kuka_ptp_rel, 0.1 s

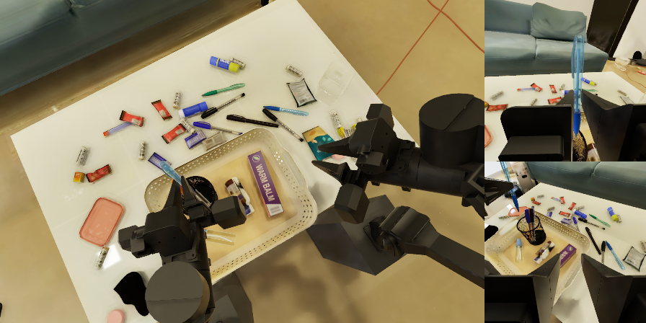R joints 14 42 50 -49 -18 -10, 214 -122 222, 62 47 -62, 56 -83 -7, 26. L joints -27 45 31 -3 -10 -12, 293 112 224, 92 -28 -28, -25 -96 15, 7. Camera 178 60 651, 22 -13 -97, -50 -86 0

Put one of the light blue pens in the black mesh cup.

L: PTP_REL {A1 -0.43, A2 0.21, A3 -3.31, A4 3.54, A5 -0.37, A6 -0.11}
L: GRIP(5.4)
